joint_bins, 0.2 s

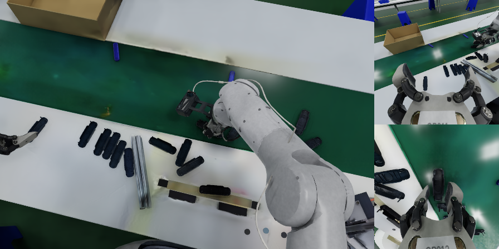R joints 11 -99 -68 -53 36 -31 34, 525 -1 15, 8 24 -97, 95 -31 0, 39. L joints 108 -73 -145 -119 18 -50 -66, 357 440 249, 89 -37 -26, -39 -92 -1, 126. Camera 135 -21 975, 37 9 -92, 23 -97 0

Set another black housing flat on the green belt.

138 129 131 121 132 127 133 79 128 128 128 128 128 128 128 255
